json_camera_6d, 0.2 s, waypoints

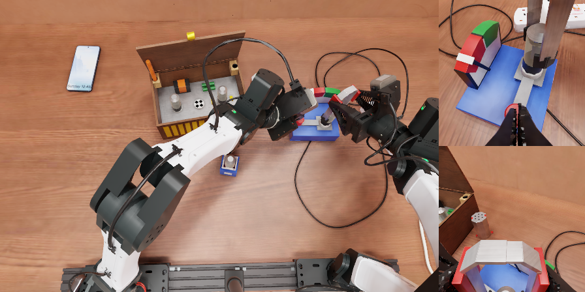R 280 -103 674, -49 -64 60, 86 -46 22, 58. L 193 -73 743, 77 -7 63, 33 89 -31, 0. Camera 792, 0 -32 -95
{"right": {"position": [0.280, -0.103, 0.674], "rotation": [-0.136, -0.622, -0.771, 0.864, -0.456, 0.215], "gripper": 0.058}, "left": {"position": [0.193, -0.073, 0.743], "rotation": [0.544, -0.443, -0.713, 0.328, 0.894, -0.306], "gripper": 0.000}}

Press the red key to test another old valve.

{"right": {"position": [0.281, -0.107, 0.668], "rotation": [-0.140, -0.608, -0.782, 0.864, -0.460, 0.203], "gripper": 0.056}, "left": {"position": [0.196, -0.066, 0.764], "rotation": [0.553, -0.463, -0.693, 0.344, 0.884, -0.316], "gripper": 0.000}}
